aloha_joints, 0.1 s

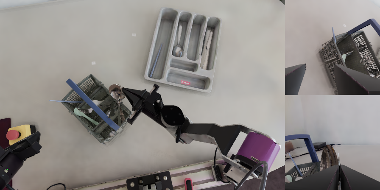R joints 43 111 32 79 -2 14, 335 24 163, 72 70 -2, 67 -70 -23, 2. L joints 25 49 48 -56 26 0, 229 308 219, 64 -18 -75, 15 -92 35, 39. Camera 147 -1 762, 26 -5 -96, -19 -98 0
[0.432, 0.854, 0.836, -0.973, 0.449, -0.009, 0.44, 0.759, 1.942, 0.559, 1.380, -0.029, 0.246, 0.03]

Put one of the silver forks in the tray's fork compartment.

[0.432, 0.854, 0.836, -0.973, 0.449, -0.009, 0.46, 0.743, 1.861, 0.583, 1.265, -0.040, 0.252, 0.00]
